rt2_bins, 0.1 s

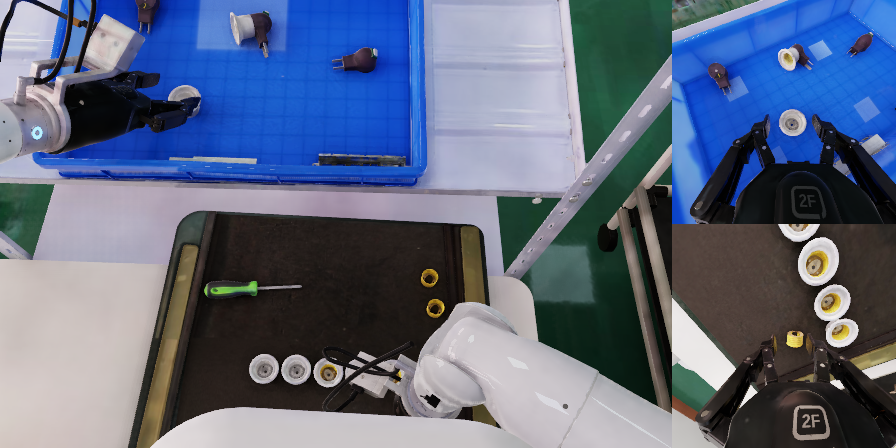R 348 -129 68, -2 3 -100, 90 -43 -3, 44. L 737 239 357, 71 -31 -63, -45 -89 -7, 65. Camera 222 -29 1033, 43 3 -90, 7 -100 0

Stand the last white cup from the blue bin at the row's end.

0 128 127 130 152 121 128 135 128 128 128 128 128 128 79
